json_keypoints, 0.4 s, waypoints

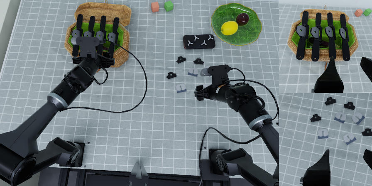R 256 -219 137, 39 11 -91, 21 -98 -3, 71. L 354 202 197, 71 -4 -70, -1 -100 5, 56. Camera -4 32 878, 30 1 -95, 5 -100 0
{"right": {"points": [209.8, -231.8, 246.9, 247.1, -174.3, 138.4, 265.7, -263.0, 135.7]}, "left": {"points": [267.9, 207.1, 281.1, 353.1, 163.7, 199.3, 354.1, 239.7, 195.5]}}

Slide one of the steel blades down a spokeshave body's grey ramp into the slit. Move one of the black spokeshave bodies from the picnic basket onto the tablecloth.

{"right": {"points": [296.4, -147.4, 167.1, 286.0, -102.7, 47.4, 308.5, -190.2, 46.9]}, "left": {"points": [296.3, 175.4, 269.6, 378.5, 133.4, 184.3, 381.9, 207.9, 183.4]}}
